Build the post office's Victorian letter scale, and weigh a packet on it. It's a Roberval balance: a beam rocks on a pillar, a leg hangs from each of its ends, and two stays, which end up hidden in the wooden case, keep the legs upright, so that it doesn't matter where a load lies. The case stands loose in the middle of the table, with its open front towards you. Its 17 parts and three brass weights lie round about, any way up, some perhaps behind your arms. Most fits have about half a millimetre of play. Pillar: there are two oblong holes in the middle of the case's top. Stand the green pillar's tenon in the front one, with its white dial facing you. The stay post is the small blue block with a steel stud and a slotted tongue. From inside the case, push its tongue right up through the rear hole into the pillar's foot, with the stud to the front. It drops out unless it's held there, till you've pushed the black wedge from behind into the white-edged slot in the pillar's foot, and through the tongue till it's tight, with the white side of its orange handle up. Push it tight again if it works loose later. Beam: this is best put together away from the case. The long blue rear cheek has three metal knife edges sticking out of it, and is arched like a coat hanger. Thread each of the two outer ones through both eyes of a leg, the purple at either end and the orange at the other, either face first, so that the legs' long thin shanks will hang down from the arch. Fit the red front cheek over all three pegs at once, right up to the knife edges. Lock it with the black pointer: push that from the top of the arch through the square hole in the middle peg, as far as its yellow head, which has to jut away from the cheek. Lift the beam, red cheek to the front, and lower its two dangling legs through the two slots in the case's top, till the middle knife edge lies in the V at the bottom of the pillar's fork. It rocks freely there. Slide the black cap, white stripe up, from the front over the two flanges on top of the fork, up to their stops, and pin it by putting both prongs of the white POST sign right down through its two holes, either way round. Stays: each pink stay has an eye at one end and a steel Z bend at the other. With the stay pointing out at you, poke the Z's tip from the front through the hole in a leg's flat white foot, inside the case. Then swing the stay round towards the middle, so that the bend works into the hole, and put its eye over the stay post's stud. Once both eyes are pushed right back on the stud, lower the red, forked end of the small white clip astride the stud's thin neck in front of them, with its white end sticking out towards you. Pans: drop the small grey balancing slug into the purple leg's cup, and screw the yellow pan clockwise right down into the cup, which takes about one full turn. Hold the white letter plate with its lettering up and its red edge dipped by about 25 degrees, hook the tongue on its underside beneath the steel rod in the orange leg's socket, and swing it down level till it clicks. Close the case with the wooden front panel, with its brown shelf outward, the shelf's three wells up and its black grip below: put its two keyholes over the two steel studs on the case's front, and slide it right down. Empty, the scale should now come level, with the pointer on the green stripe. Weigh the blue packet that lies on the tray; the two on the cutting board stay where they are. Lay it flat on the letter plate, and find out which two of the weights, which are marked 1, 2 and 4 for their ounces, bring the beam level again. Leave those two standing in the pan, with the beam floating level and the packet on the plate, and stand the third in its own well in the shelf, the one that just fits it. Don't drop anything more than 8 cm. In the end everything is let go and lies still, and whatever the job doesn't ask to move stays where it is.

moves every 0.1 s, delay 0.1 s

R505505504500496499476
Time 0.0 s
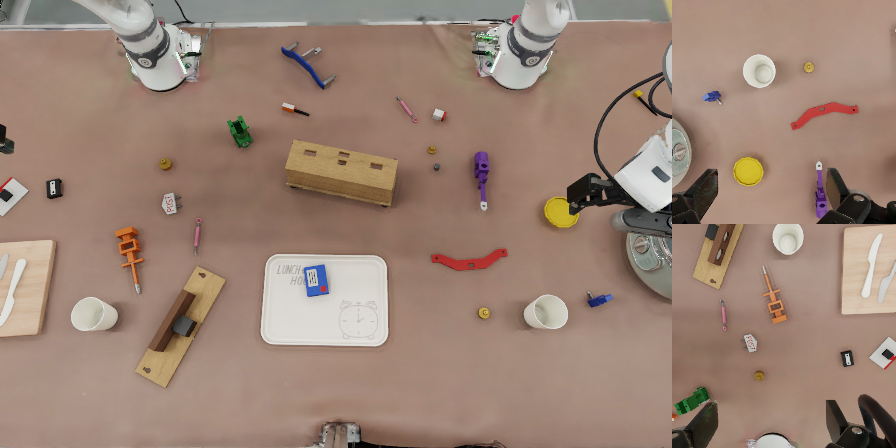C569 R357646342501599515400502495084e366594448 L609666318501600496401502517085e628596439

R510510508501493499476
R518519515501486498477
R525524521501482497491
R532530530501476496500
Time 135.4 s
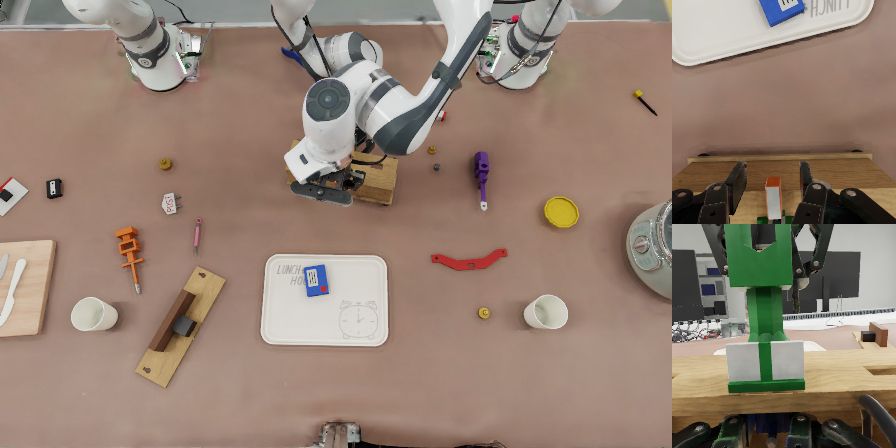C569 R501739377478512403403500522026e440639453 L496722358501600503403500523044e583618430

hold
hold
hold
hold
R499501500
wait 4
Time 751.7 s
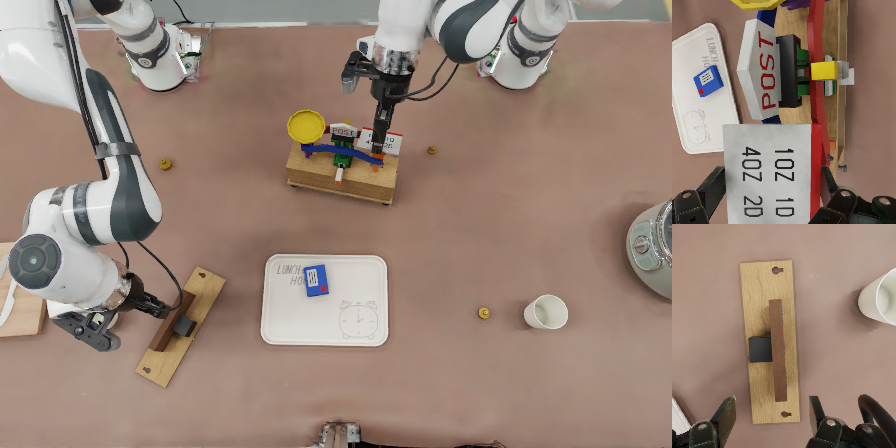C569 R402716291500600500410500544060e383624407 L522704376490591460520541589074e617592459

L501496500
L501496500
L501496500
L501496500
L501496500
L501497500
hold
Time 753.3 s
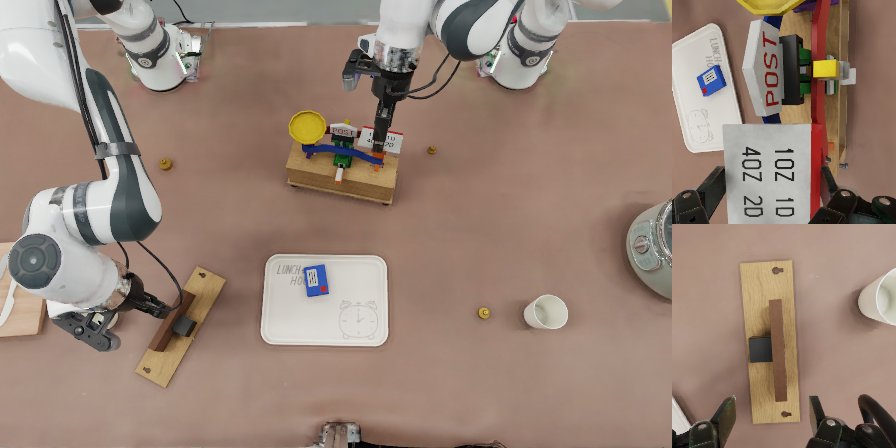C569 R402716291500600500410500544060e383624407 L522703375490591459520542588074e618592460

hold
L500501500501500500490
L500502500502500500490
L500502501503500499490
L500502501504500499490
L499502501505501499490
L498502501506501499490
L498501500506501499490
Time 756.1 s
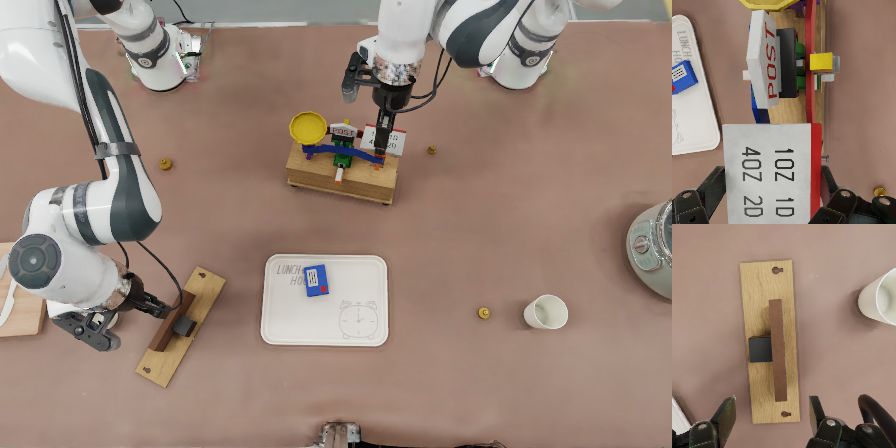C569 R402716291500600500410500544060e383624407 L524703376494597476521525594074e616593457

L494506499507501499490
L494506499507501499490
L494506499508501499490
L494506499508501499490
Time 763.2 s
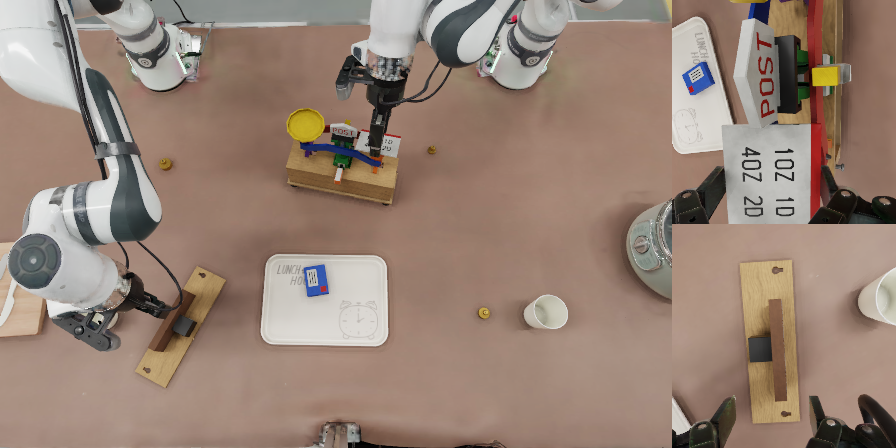C569 R402716291500600500410500544060e383624407 L521705375494593463522537590074e615593456

L502466494494501503490
L501470495494501503490
L500473495495501502490
L500477496496501502490
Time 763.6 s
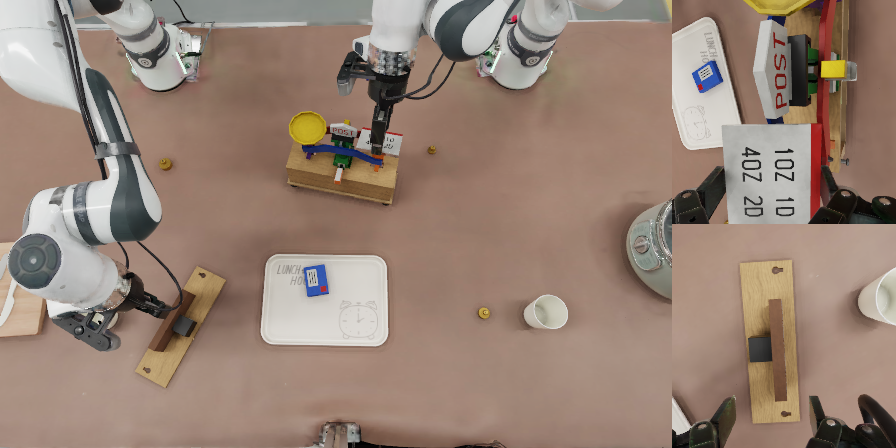C569 R402716291500600500410500544060e383624407 L522702374494592461521539589074e617592458

L500479497496501502490
L499480497496501503490
L499480497496501503490
L499480497496501503490
L499480497496501503490
L499480497496501503490
L499480497496501503490
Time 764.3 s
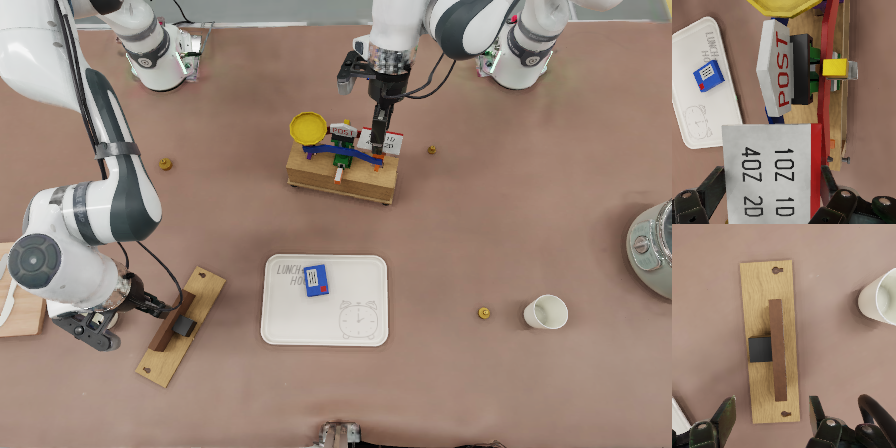C569 R402716291500600500410500544060e383624407 L522701374494592461522539589074e617592458

L499482498496501502490
L500486499497501502490
L501493500
hold
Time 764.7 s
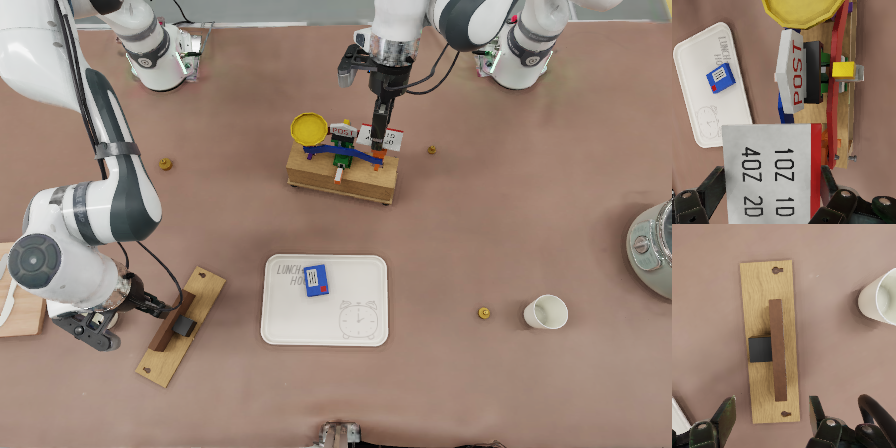C569 R402716291500600500410500544060e383624407 L521696373492591458521542588074e619592460

L502503500
L502504501
L502503501
L501503501
L501503501
L501503501
L501503501
L501503501
L501502500
hold
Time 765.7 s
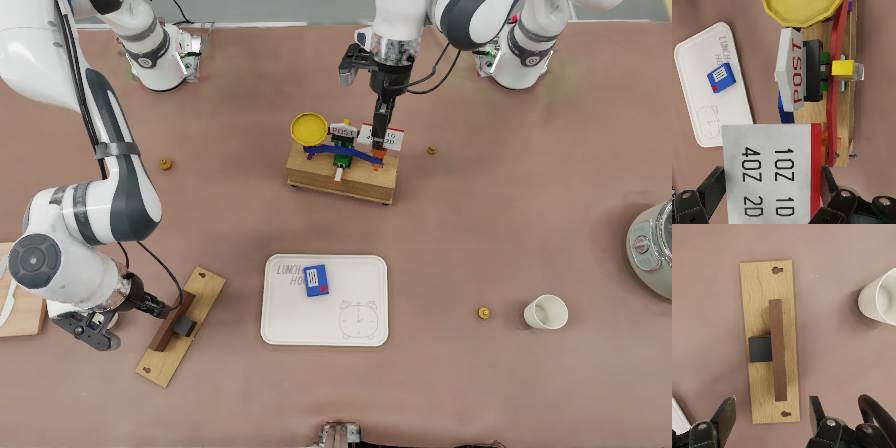C569 R402716291500600500410500544060e383624407 L522696373492591458521542588074e619592460

hold
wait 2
L500501500
L500503500500501500490
L500505501
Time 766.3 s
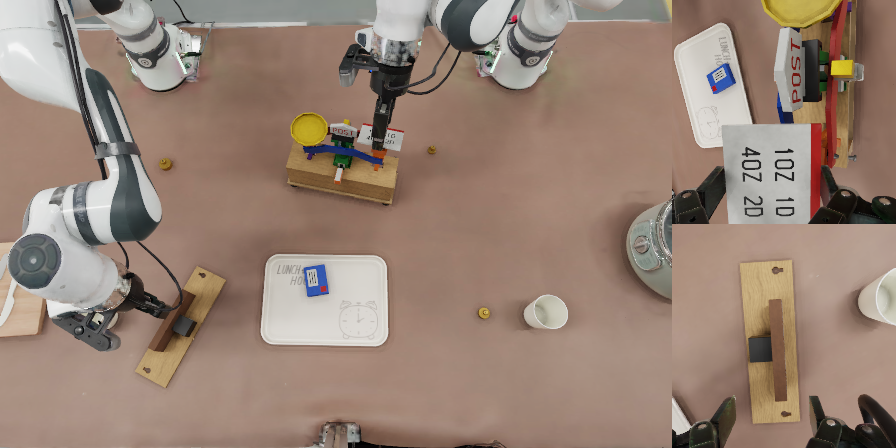C569 R402716291500600500410500544060e383624407 L522697373492591459521542588074e619592460

L501506500500502500490
L500507500
L500507500
L500505500
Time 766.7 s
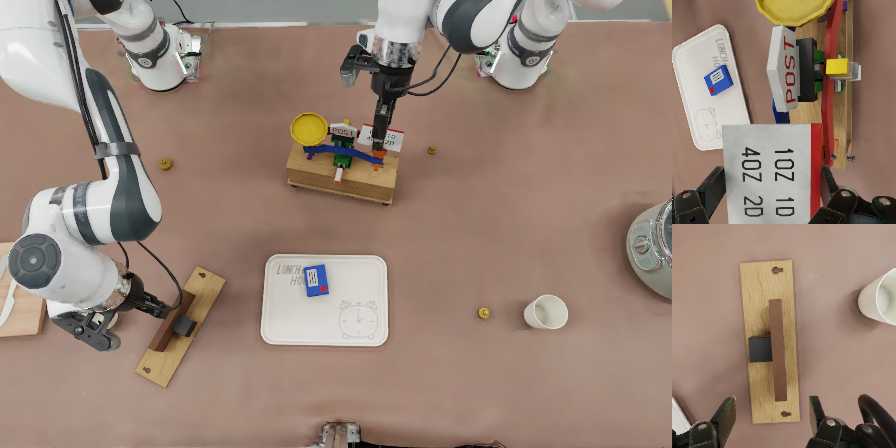C569 R402716291500600500410500544060e383624407 L522698374491591459522542588074e619592460

L499503499
L499502498
L499501498
L499501498
L499501498
L499501498
L499501498
L499501498
L499501498
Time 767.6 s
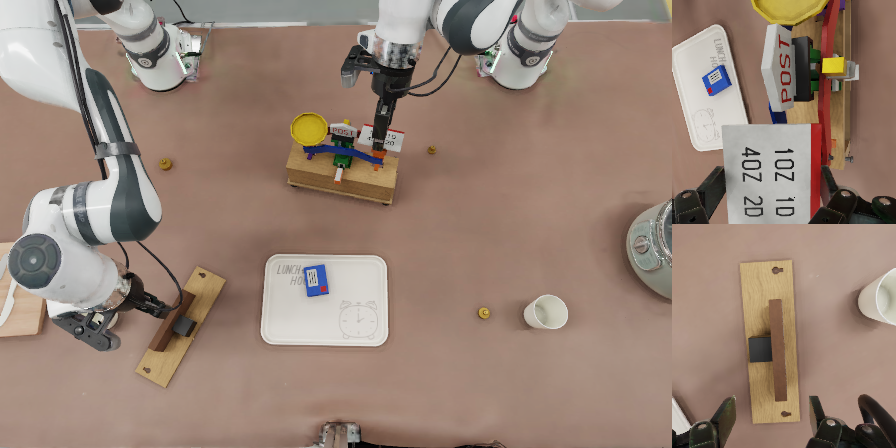C569 R402716291500600500410500544060e383624407 L522699374491591459523542588074e619592460

L499502498
L499502499
L498502499
L498502499
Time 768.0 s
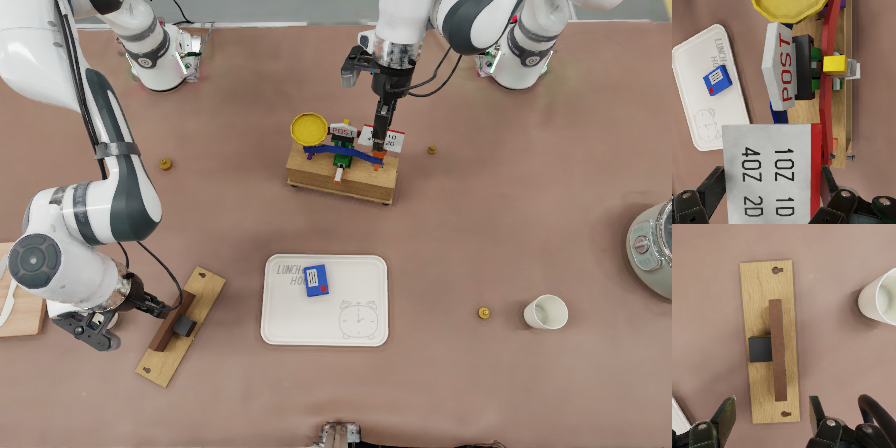C569 R402716291500600500410500544060e383624407 L522699374491591459523542588074e619592460

L498502499
L498502499
L498502499
L498502499
L498502499
L498502499
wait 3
L499498499
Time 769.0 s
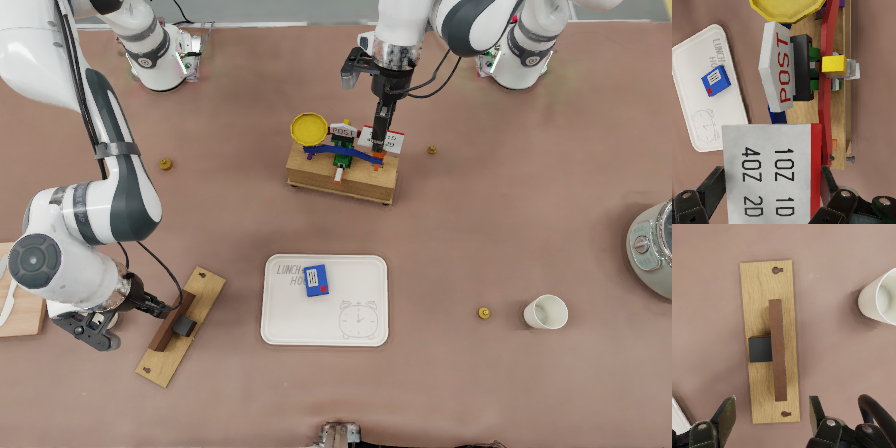C569 R402716291500600500410500544060e383624407 L522699374491591459523542588074e619592460

L499498499
L499498500
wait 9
L501501500
L502502500
L502503500
L502504500
L502505500
L502506501
L502506501
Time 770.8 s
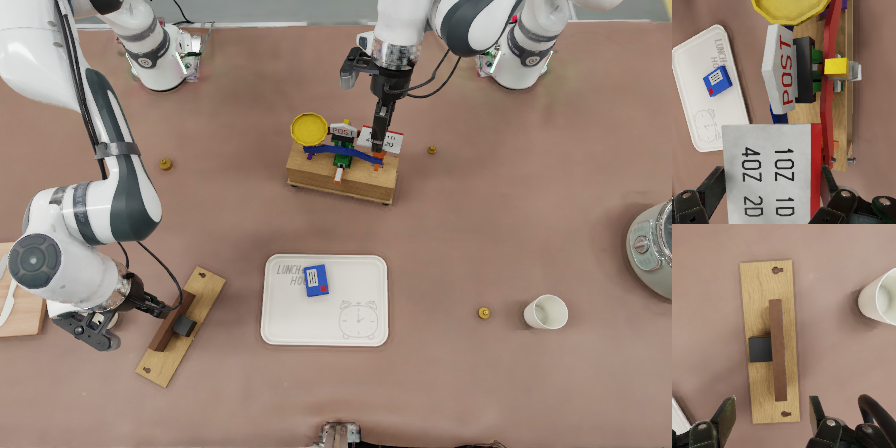C569 R402716291500600500410500544060e383624407 L522699374491591459523542588074e618592460

L502507501
L501506501
L501506501
L501505501
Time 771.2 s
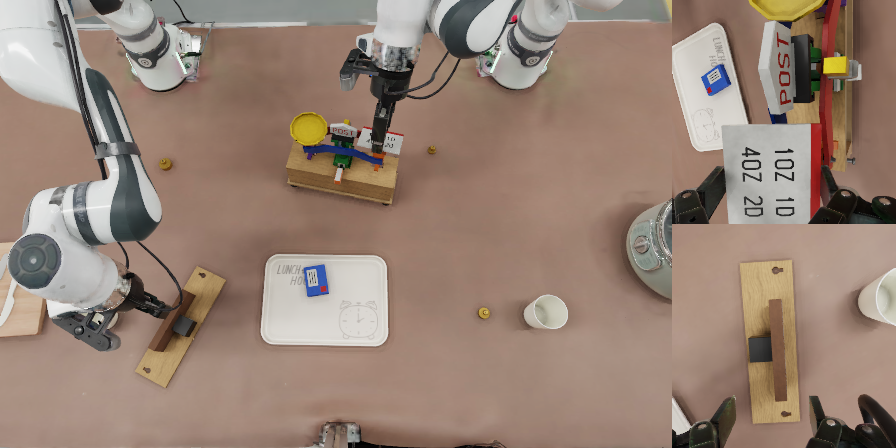C569 R402716291500600500410500544060e383624407 L522700374491591459523542588074e618592459

L501504501
L500504501
L500503501
L500503501
L501503501
L501502501
L501502501
L501502501
L501502501
L501502501
L501502501
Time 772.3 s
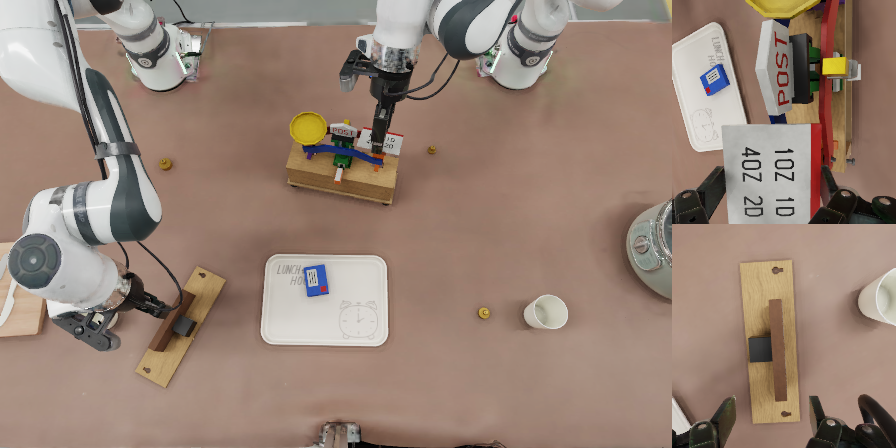C569 R402716291500600500410500544060e383624407 L522701374491591459523542588074e618592459

L501502501
hold
hold
hold
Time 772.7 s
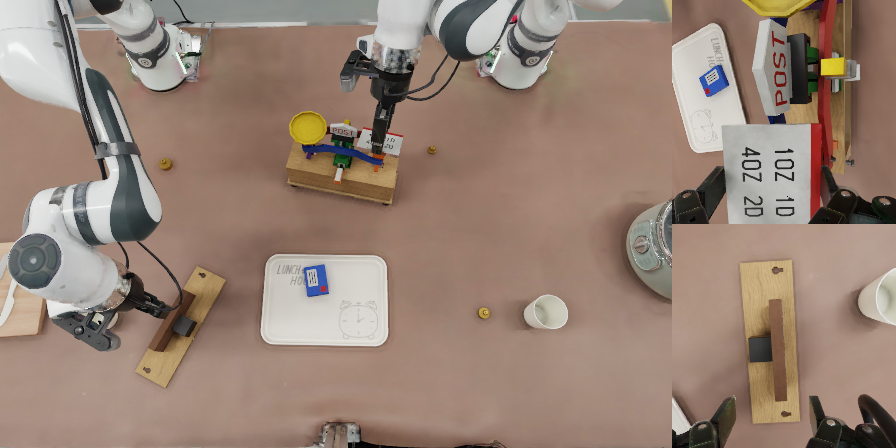C569 R402716291500600500410500544060e383624407 L522702374491591459523542588074e618592459

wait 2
L501500501500499500490
L501501503500498500490
L501502504
L501502505
L501502505
